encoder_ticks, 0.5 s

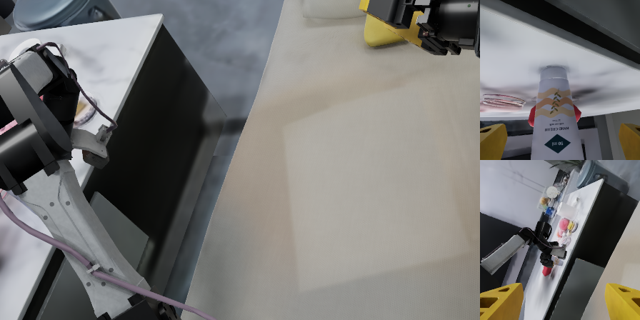R joints 8 101 60 28 -63 52, 414 -18 232, 31 95 -10, 39 -22 -90, 57. L joints 40 136 110 -65 -44 95, 275 614 71, -45 54 -71, -81 -59 6, 80. Camera -121 -204 714, 48 48 -73, 26 -88 -40
2141,3201,2726,2371,1331,2643,57,2501,3592,3304,1313,1543,3131,80

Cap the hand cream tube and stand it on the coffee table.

2141,3201,2726,2371,1331,2643,58,2495,3557,3309,1317,1540,3117,80
